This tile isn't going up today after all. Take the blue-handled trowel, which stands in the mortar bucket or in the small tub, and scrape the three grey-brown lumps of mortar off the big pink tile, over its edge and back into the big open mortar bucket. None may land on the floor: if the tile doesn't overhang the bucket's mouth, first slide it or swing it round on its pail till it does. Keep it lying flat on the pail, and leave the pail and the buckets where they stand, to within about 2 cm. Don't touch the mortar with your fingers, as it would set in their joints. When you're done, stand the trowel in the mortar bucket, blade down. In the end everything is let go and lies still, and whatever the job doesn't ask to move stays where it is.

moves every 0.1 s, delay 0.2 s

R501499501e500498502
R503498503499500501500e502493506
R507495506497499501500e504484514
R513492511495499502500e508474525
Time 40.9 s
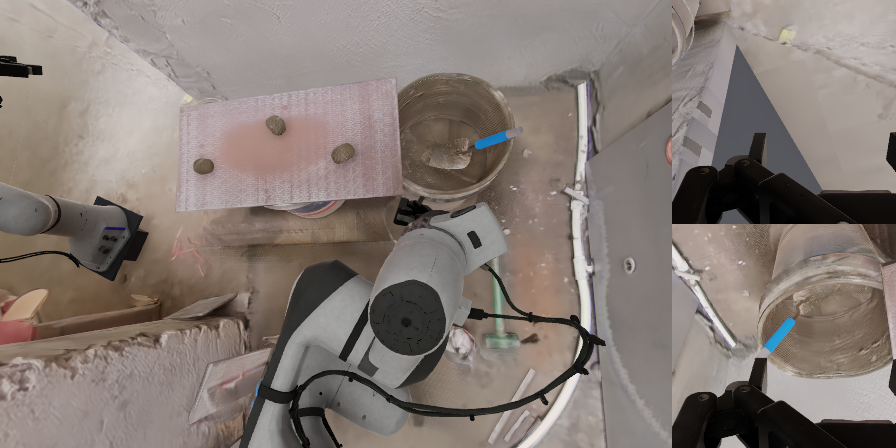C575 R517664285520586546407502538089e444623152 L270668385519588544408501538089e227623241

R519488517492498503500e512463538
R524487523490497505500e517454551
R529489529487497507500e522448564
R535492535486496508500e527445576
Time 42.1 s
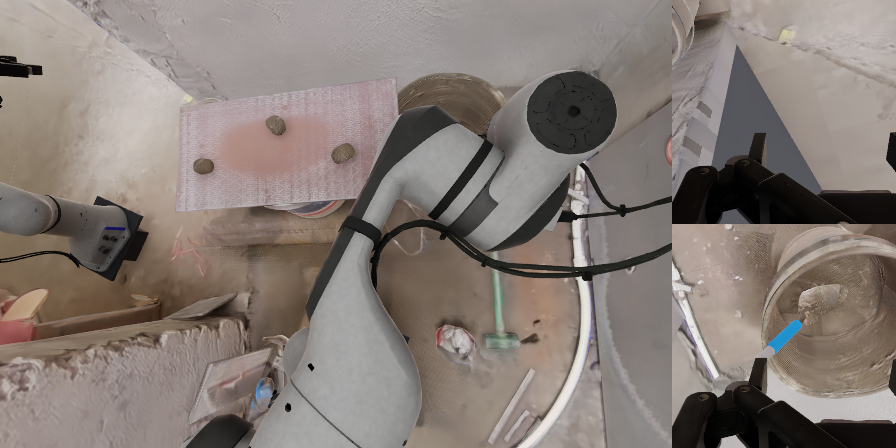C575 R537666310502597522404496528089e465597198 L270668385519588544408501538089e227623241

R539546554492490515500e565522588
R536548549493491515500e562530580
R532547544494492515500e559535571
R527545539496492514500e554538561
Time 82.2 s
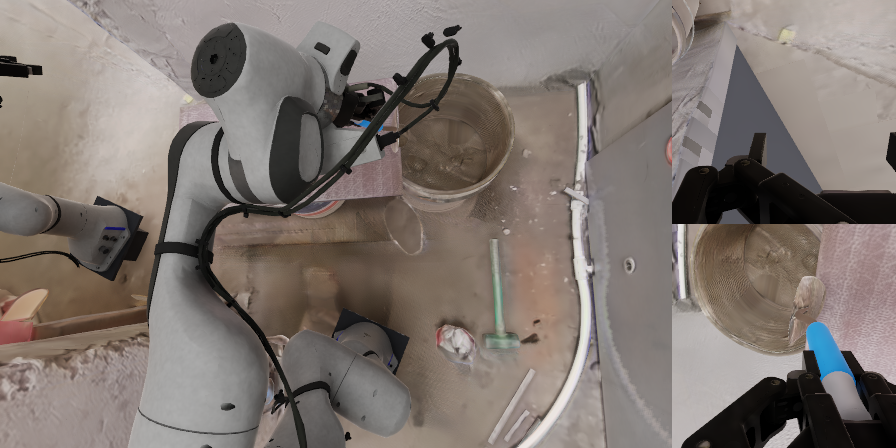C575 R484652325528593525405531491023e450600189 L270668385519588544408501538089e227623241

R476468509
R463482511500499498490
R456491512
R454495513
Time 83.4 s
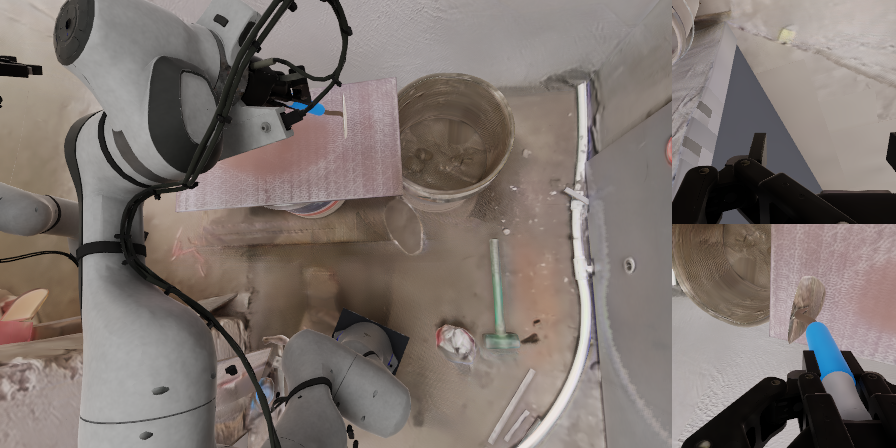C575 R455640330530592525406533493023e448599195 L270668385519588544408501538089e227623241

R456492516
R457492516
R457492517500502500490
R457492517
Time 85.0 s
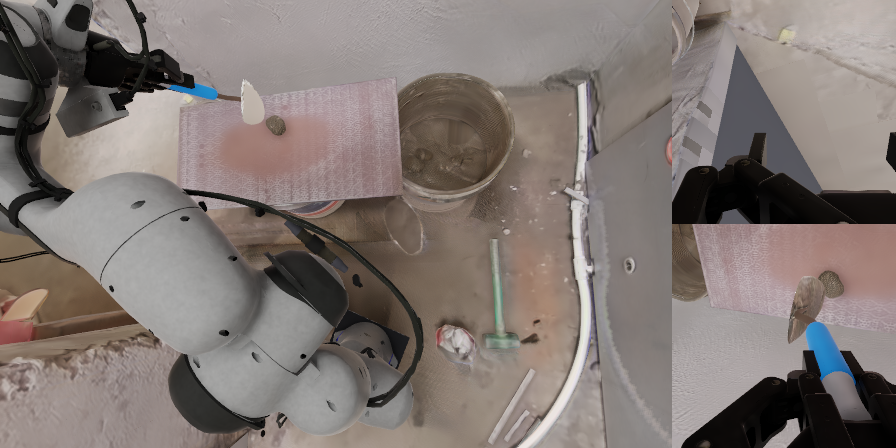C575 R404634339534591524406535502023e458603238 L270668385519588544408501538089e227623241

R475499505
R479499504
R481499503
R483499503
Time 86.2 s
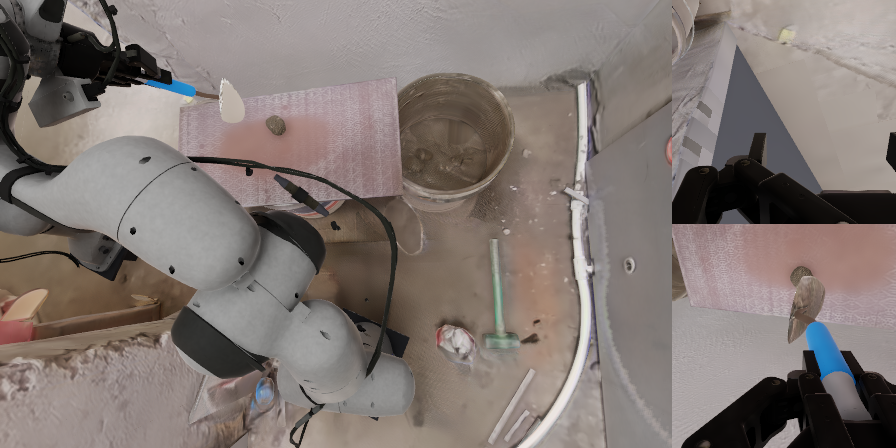C575 R394633342532592522405532502023e451610250 L270668385519588544408501538089e227623241

R493500500
R495500500
hold
hold
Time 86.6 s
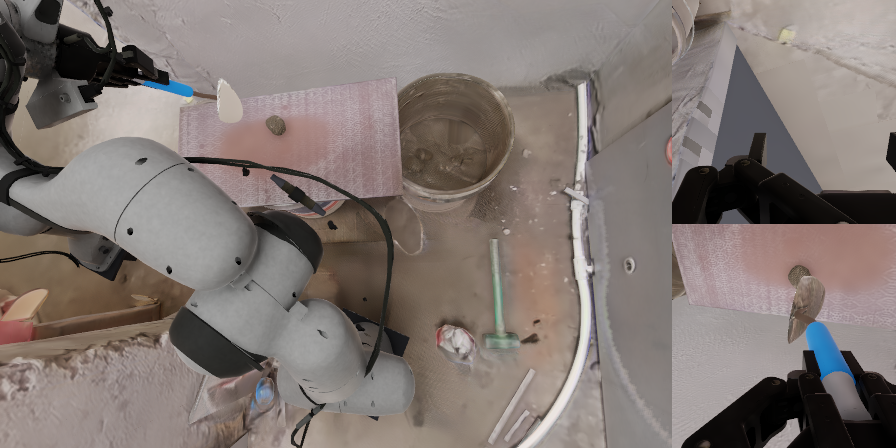C575 R392633342532592522405532501023e451610250 L270668385519588544408501538089e227623241

R502499501
R502499501
hold
hold
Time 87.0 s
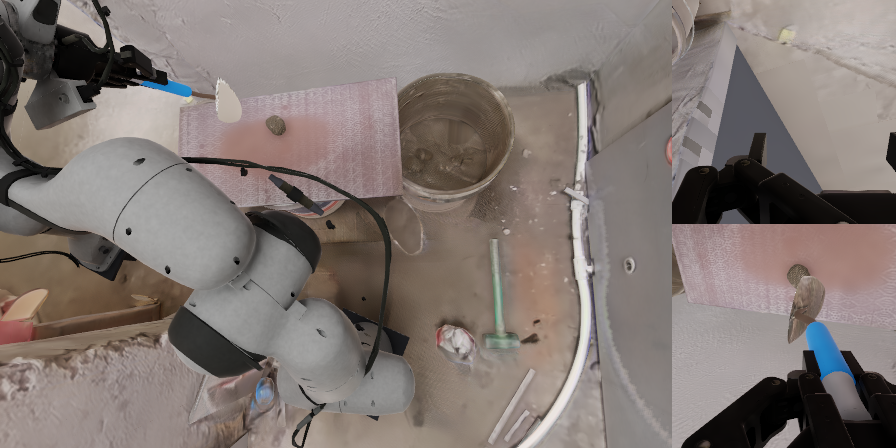C575 R392633342532592523405533501023e450610251 L270668385519588544408501538089e227623241

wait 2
R501515500500501499490
R501530501500502499490
R501533501
R501542501500503500490
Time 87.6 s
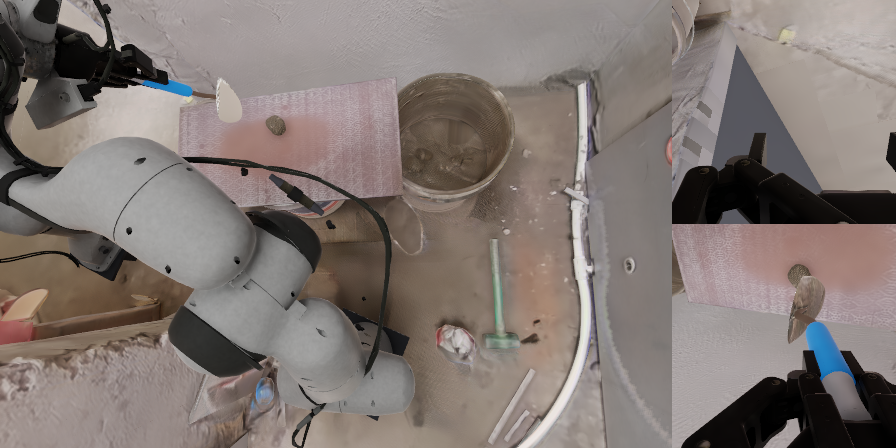C575 R392634342532592522406533500023e450610251 L270668385519588544408501538089e227623241

R500546499500504501490
R500539496500504501490
R505533494501504501490
R509526492501503501490
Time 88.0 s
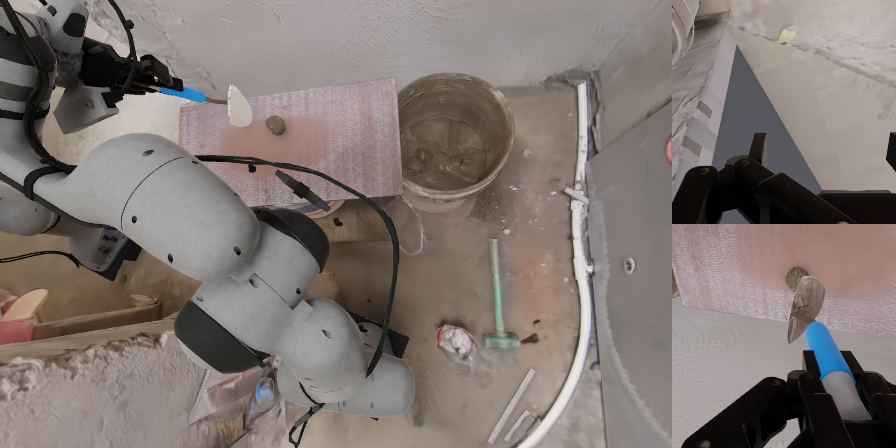C575 R393645344535591521406535501023e453610251 L270668385519588544408501538089e227623241

R520516490502503502490
R530509488502503501490
R541504486502503501490
R548502484
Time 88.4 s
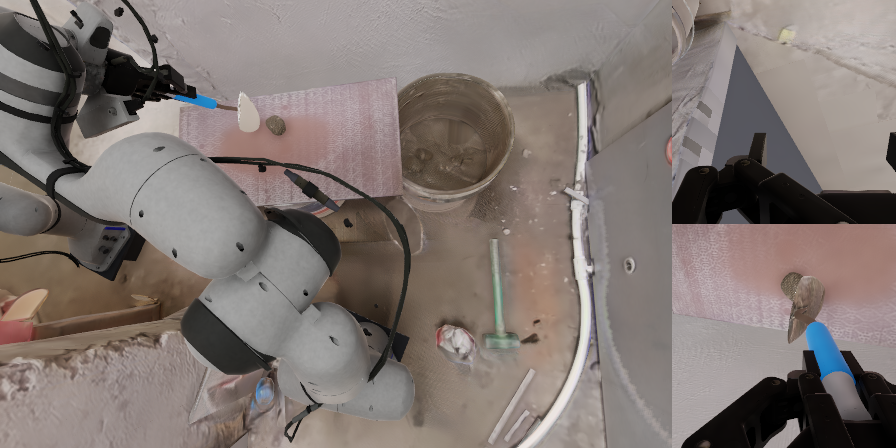C575 R395652345534592520406534501023e456609250 L270668385519588544408501538089e227623241

R552503484
R555504484502501497490
R557506483502502496490
R558508484502502496490
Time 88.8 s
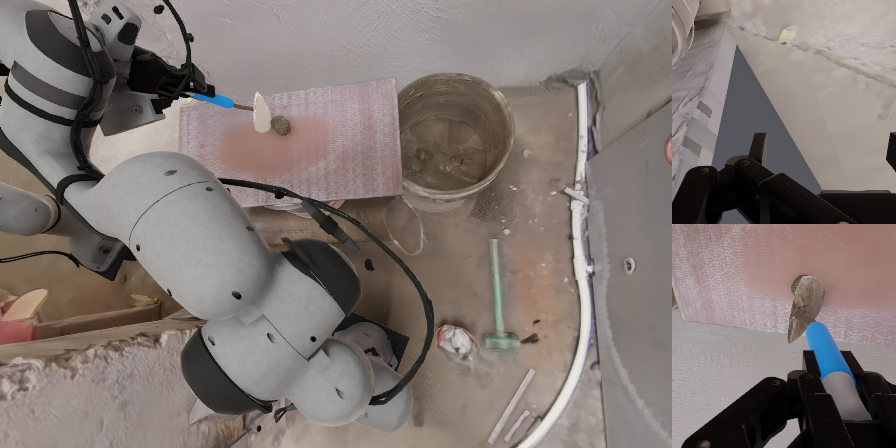C575 R406651344530593520405531501023e461603240 L270668385519588544408501538089e227623241

R560508484502503496490
R562507486503504495490
R563506486503504496490
R562506487503504497490
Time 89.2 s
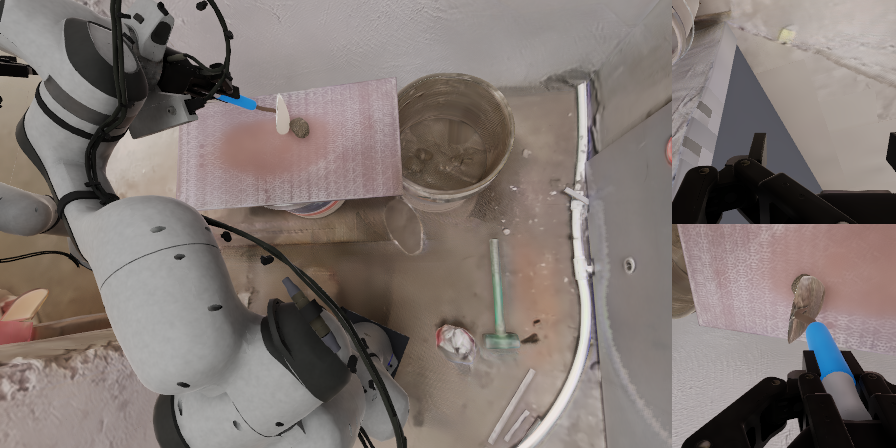C575 R419652342530593520405531499023e457598224 L270668385519588544408501538089e227623241

R560506488503504498490e481500457
R559506488503504498490e484501462
R556507488502503499490
R553507488502503500490
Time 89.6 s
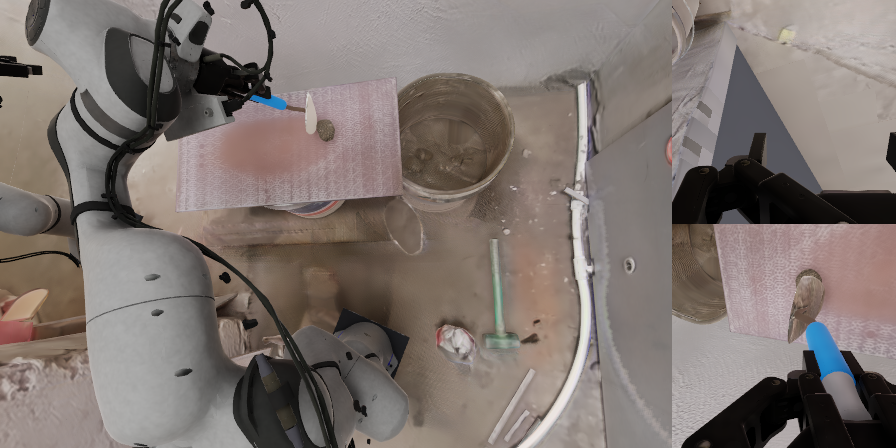C575 R436651340533592520406534501023e453597213 L270668385519588544408501538089e227623241

R552507488502502501490
R552507487502502501490
R552507487502502501490
R552507487502503501490
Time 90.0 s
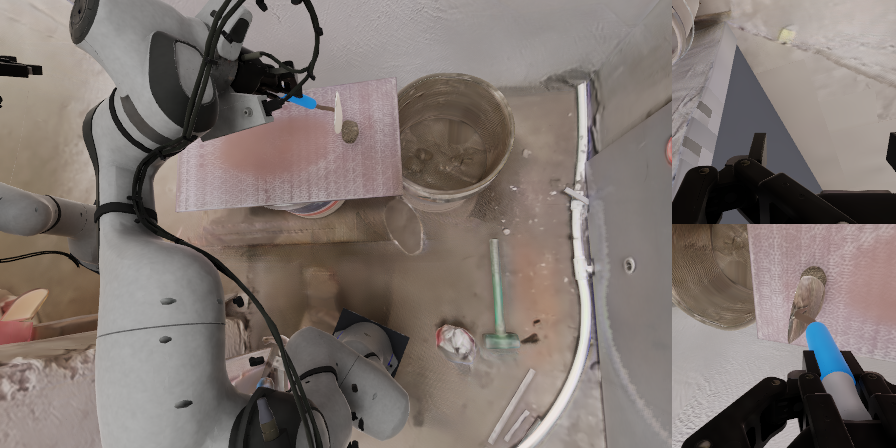C575 R451651339534592520406535501023e452597208 L270668385519588544408501538089e227623241

R551507488502503501490
R551507488502503501490
R551507489502502501490
R552507489502502501490
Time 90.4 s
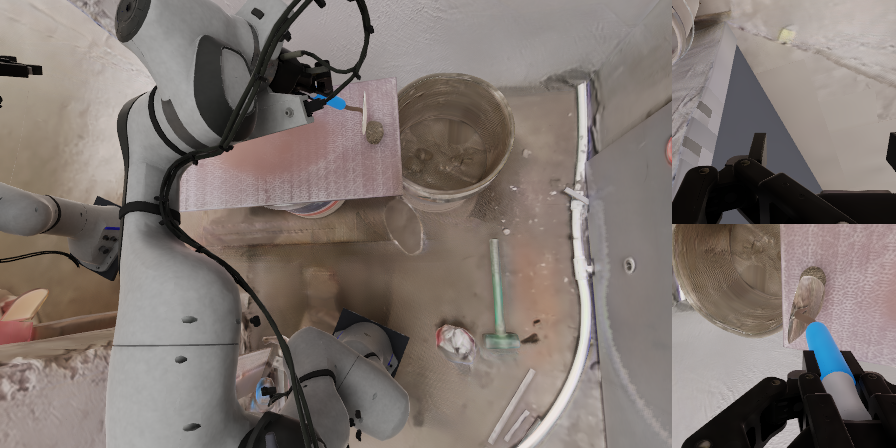C575 R465651337535592520406535501023e452597204 L270668385519588544408501538089e227623241

R552507489503503501490
R553507489503503501490
R546494490503503501490
R538481490502503501490
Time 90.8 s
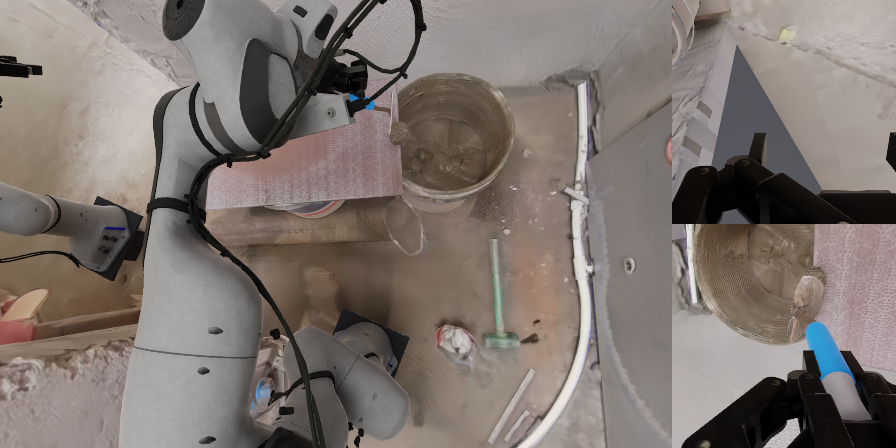C575 R480652336535592520406535500023e452597203 L270668385519588544408501538089e227623241

R538483491502505506490
R541489490502508510490
R545497489501510514490
R536502492500509513490
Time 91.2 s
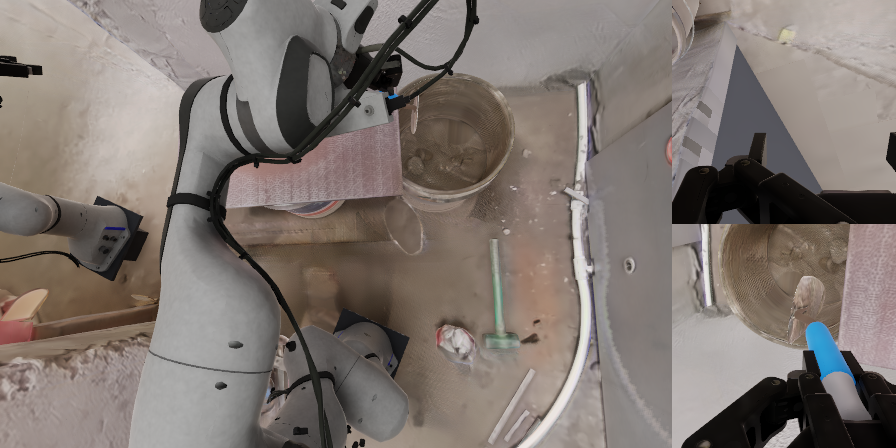C575 R492648334534592520406534502023e453597202 L270668385519588544408501538089e227623241

R536505495500509514490
R536506497500510515490
R541506497500511517490
R534504499500509514490
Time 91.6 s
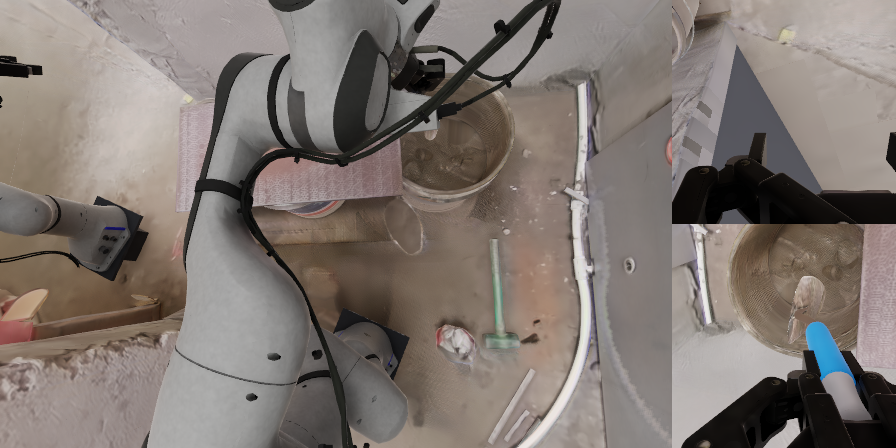C575 R504647331526595518404525509023e456597204 L270668385519588544408501538089e227623241

R536504499500510515490
R536503499500510515490
R541503498501511517490
R533502500501509514490
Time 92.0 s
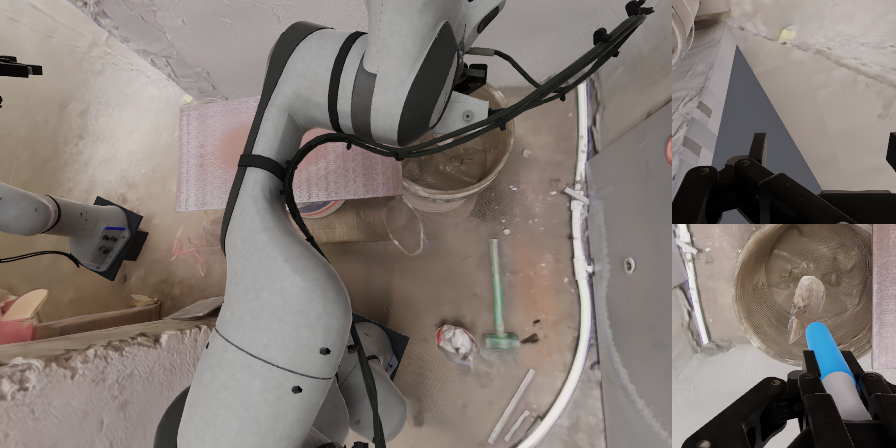C575 R516648329516598514402514516023e461596208 L270668385519588544408501538089e227623241

R535503500501510515490
R536503500501510516490
R539502499501511517490
R534501500501509514490
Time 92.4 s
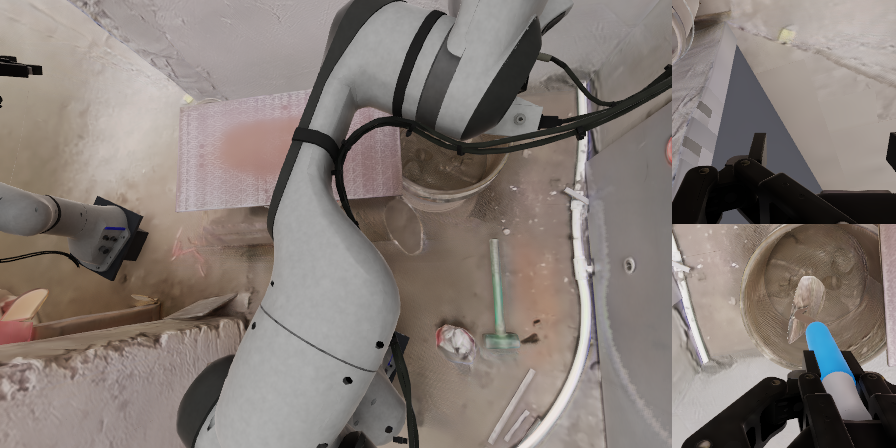C575 R527649327506599513403503524023e467596213 L270668385519588544408501538089e227623241

R532501502501509513490
R526501503501508512490
R522500503501507512490
R520499503502507511490
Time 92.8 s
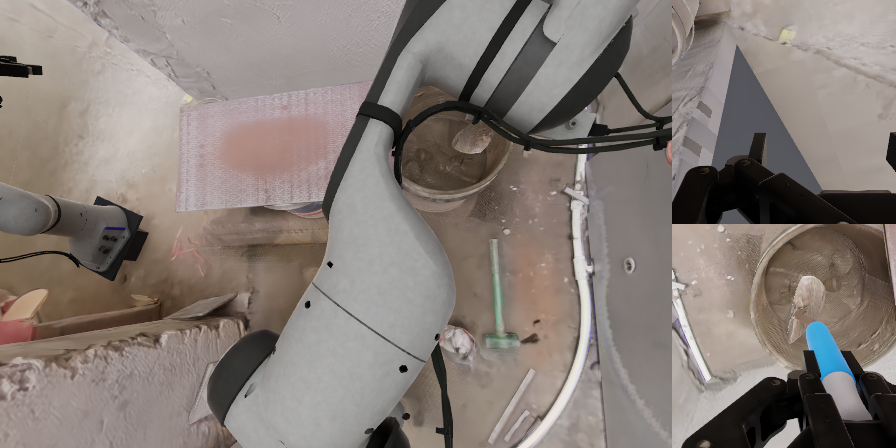C575 R538650325496599511405493531023e474597218 L270668385519588544408501538089e227623241

R517499503502506510490
R514499503502506508490
R511499503502505508490
R510499503502505507490
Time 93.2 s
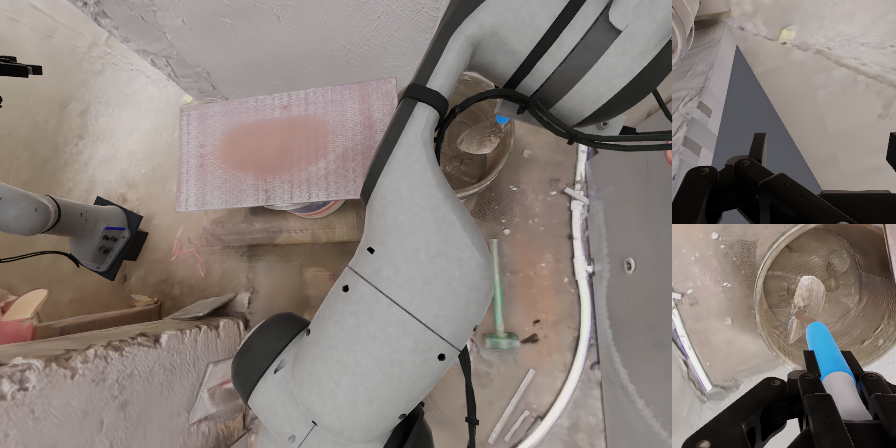C575 R544651325490599511407487535023e479598222 L270668385519588544408501538089e227623241

R510499503502505507490
R510499502502505507490
R508499502502505507490
R505499503502504506490
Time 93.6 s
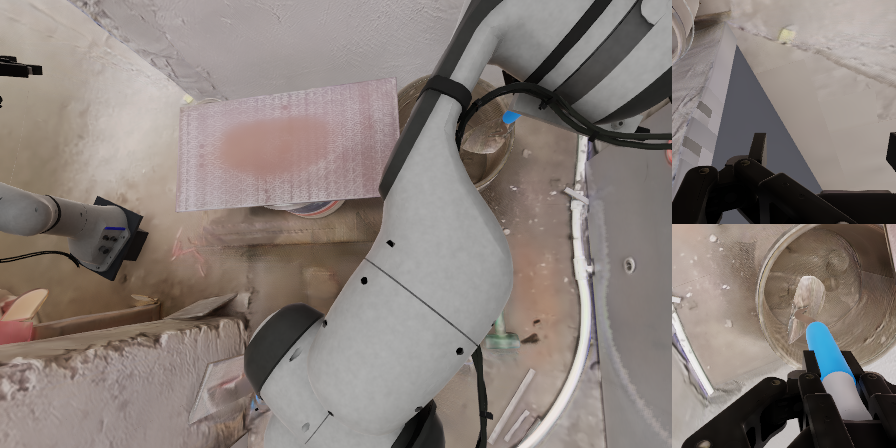C575 R547651325488599511408485537023e481598224 L270668385519588544408501538089e227623241

R503499503502504505490
R501499503502503505490
R500499503502503505490
R500499502502503505490
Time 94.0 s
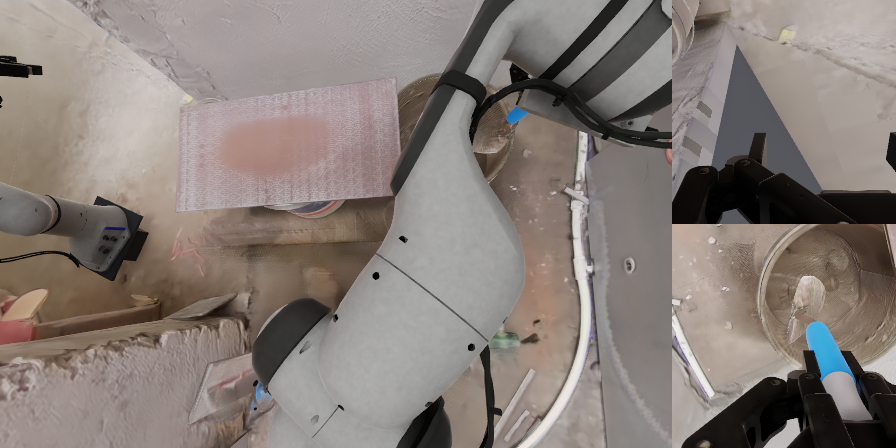C575 R548651325486598511409483538023e483599225 L270668385519588544408501538089e227623241

R501499502502503504490
R501500501501503502490
hold
R498500501
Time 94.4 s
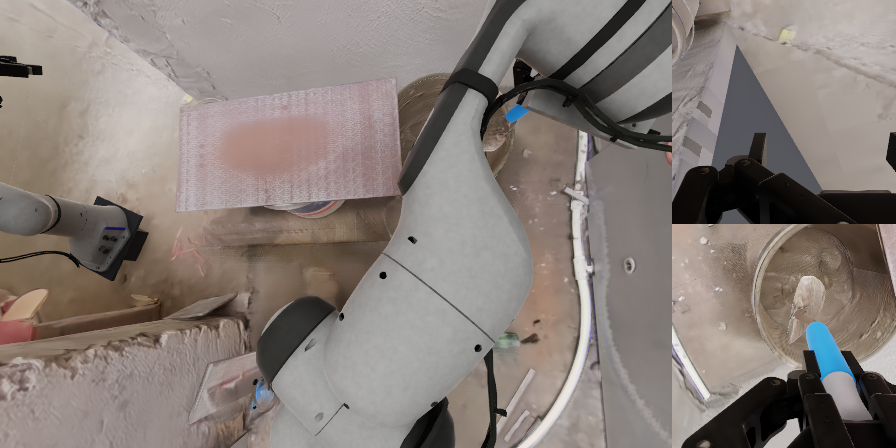C575 R549650325483598513410479539023e484599226 L270668385519588544408501538089e227623241

R498500502
hold
hold
hold
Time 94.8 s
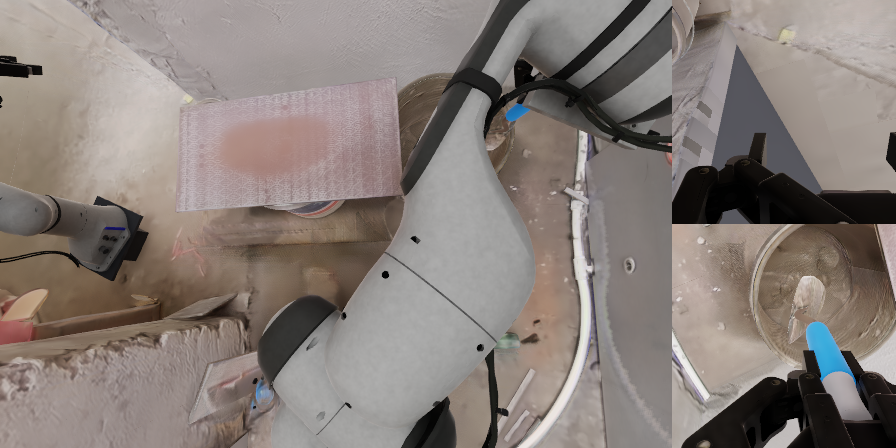C575 R548651326482598513411479540023e484599226 L270668385519588544408501538089e227623241

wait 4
R500515500
R500530500
R500542500500501500490
R500551499
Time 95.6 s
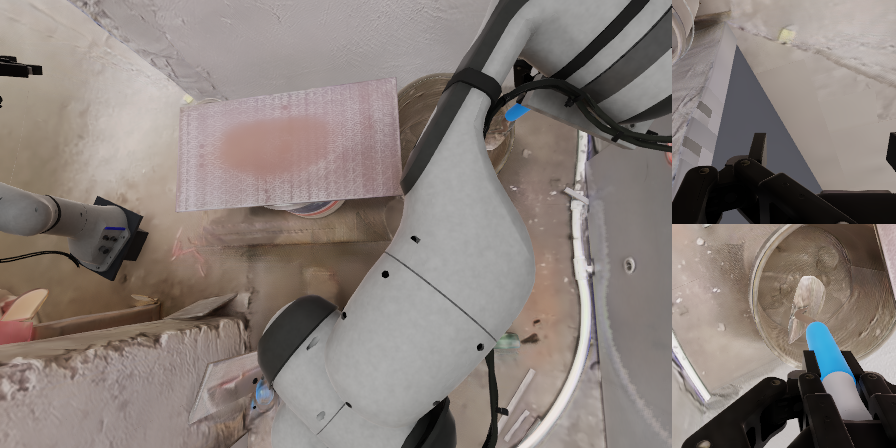C575 R548651326482598513411479540023e484599226 L270668385519588544408501538089e227623241

R499554498500501499490
R498551497
R497550496501501499490
R497550495
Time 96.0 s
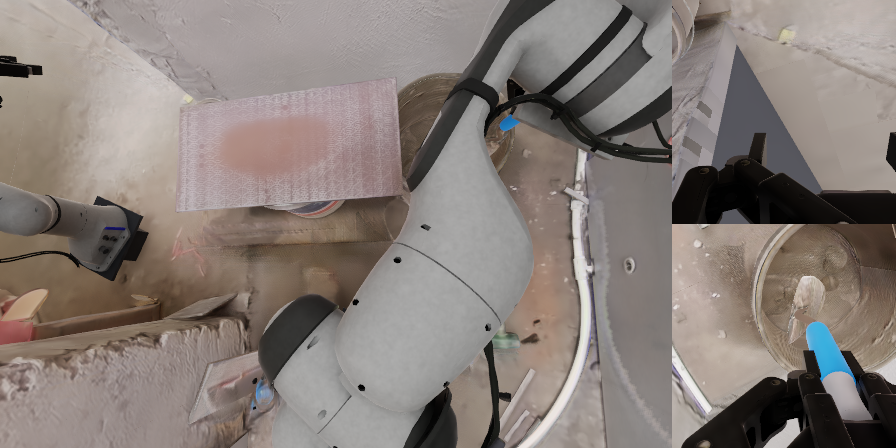C575 R549665327482598512412478542023e484599226 L270668385519588544408501538089e227623241

R497549495
R496550495501500499490
R496551496
R496549496502500499490
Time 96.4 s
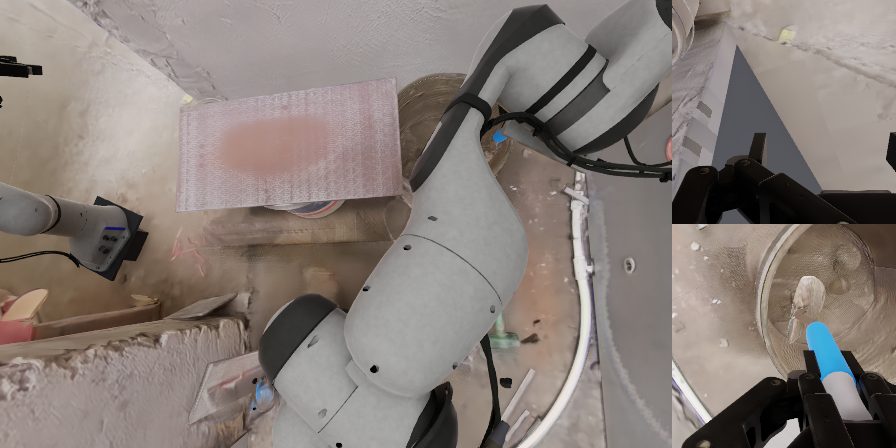C575 R549679326482598512413479545023e484600227 L270668385519588544408501538089e227623241

R496550496
R496550496502500499490
R496548496
R496539496
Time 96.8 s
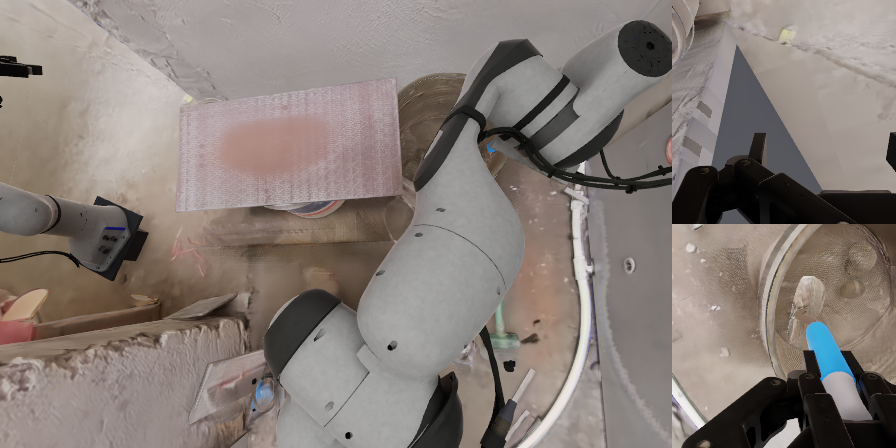C575 R549694327483598512414479546023e486600228 L270668385519588544408501538089e227623241

R497529496
R497521496
R497517496
R497512496501498499514
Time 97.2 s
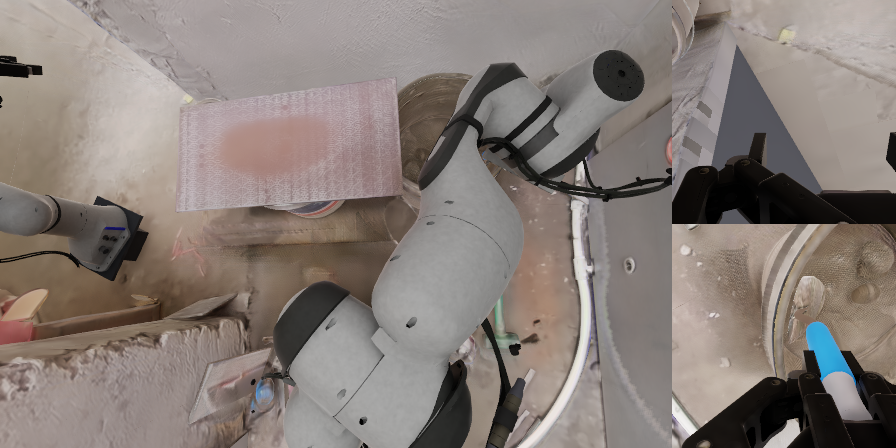C575 R549705326483598512415479548023e488601230 L270668385519588544408501538089e227623241

R497508496501498499507
R497505497501497499507
R497504497
R497504496
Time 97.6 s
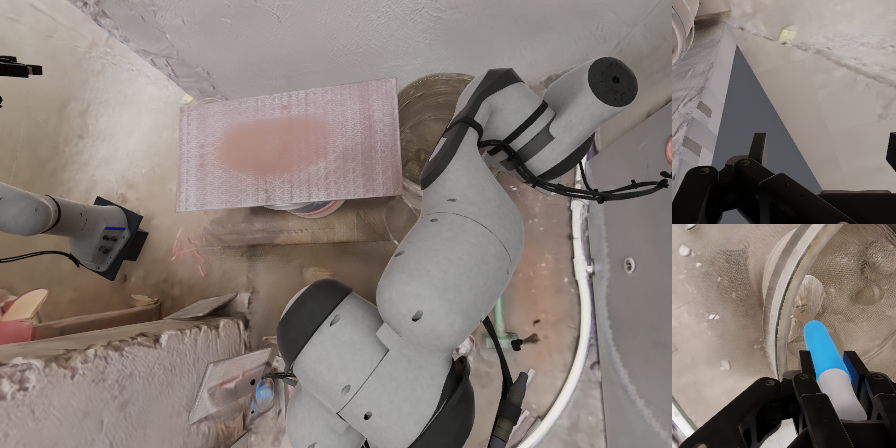C575 R549708326483598512415479548029e489602231 L270668385519588544408501538089e227623241

R497504496
R496503496
R496502496
R497500497
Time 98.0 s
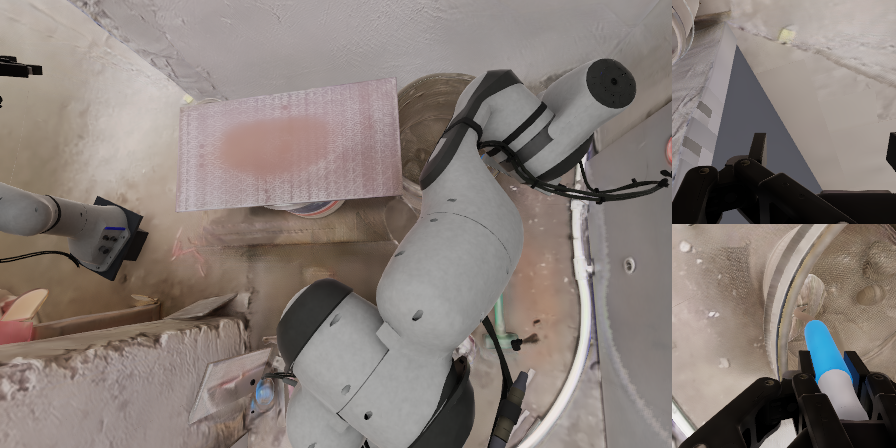C575 R549708326483598513414479546029e488602231 L270668385519588544408501538089e227623241

R497499497
R498499498500501500519
R499499500500501500519
R500500501500501500518
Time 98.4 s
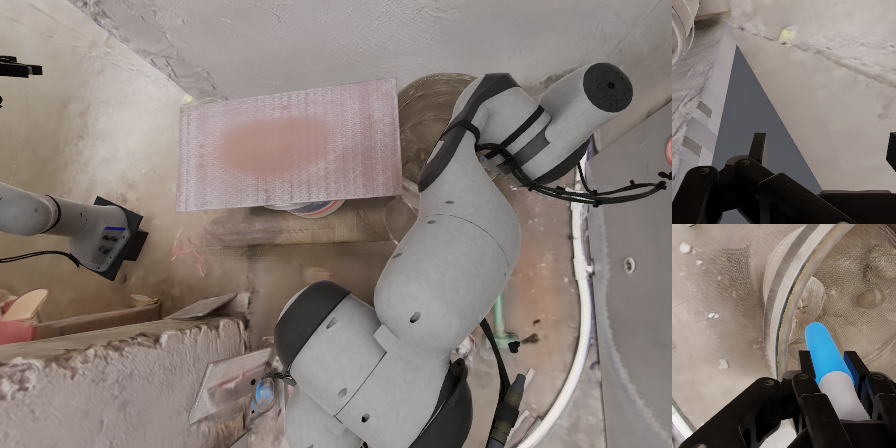C575 R548709325483598513413479545030e488601230 L270668385519588544408501538089e227623241

R501499501500500500509
hold
hold
hold
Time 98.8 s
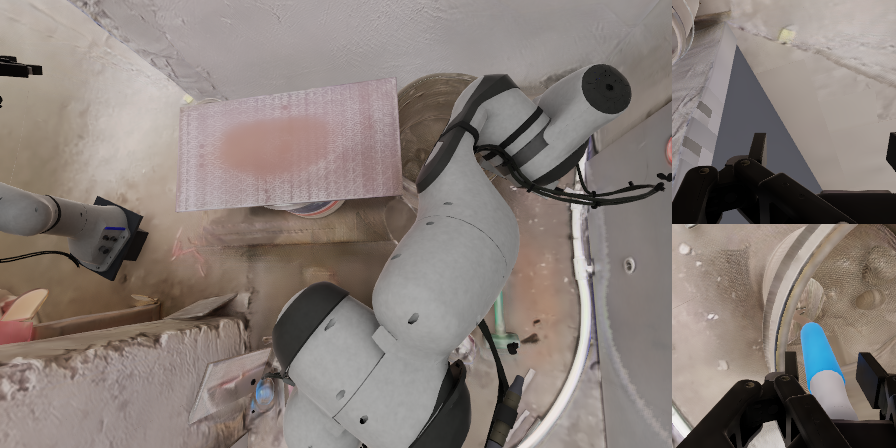C575 R548709325483598513413479545049e487601230 L270668385519588544408501538089e227623241

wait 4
R505476498
R508453495
R508436493500500500511
R507427491499500501511
R506427490499501501520
R505431491498501501511
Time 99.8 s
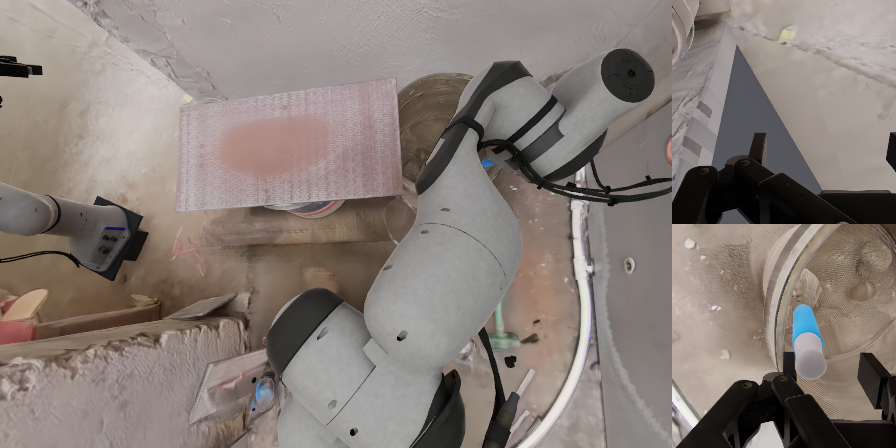C575 R550697325484598514413479545056e486600227 L270668385519588544408501538089e227623241

R505455493498501501510
R504477495
R504495496497501501500
R503503496497501501500
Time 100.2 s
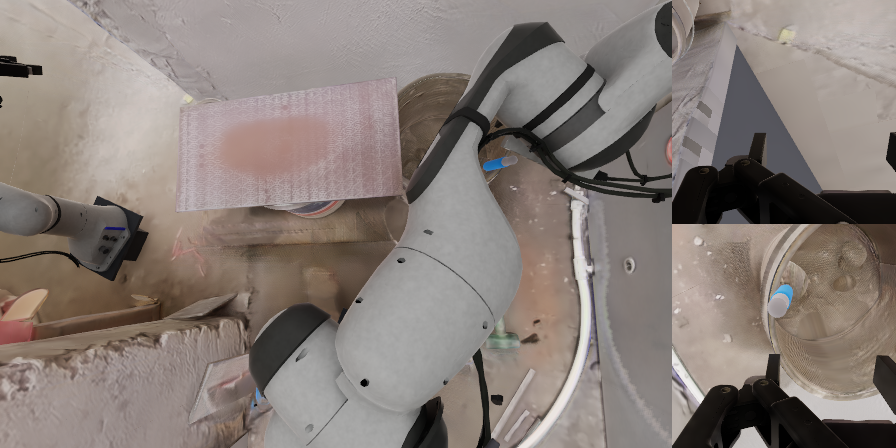C575 R550677324484598516413479544071e482598224 L270668385519588544408501538089e227623241

R503505496497502501500
R504504497497501501500
R504503498
R504501500
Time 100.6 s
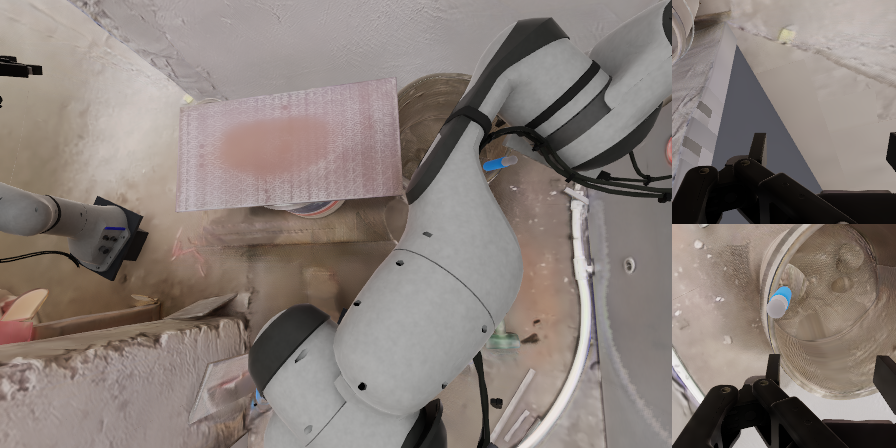C575 R550676323483598515413478545071e482598224 L270668385519588544408501538089e227623241

R503499501
R501499501
hold
hold
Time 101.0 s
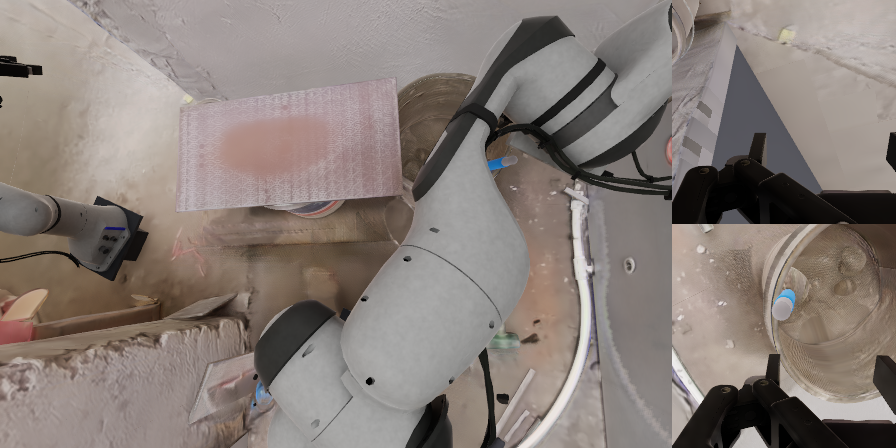C575 R551677323483598513413479545071e483599224 L270668385519588544408501538089e227623241

hold
hold
hold
hold
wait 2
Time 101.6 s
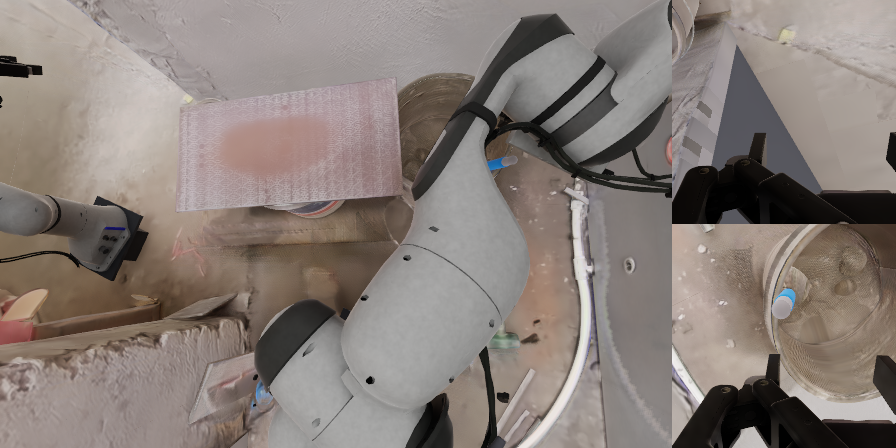C575 R551677323483598513413479545071e483599225 L270668385519588544408501538089e227623241

hold
hold
hold
hold
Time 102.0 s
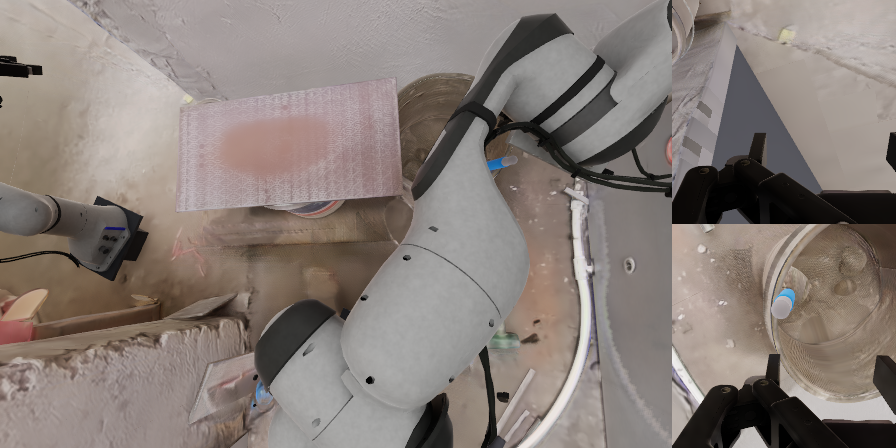C575 R551677323483598513413479545071e483599225 L270668385519588544408501538089e227623241

hold
hold
hold
hold
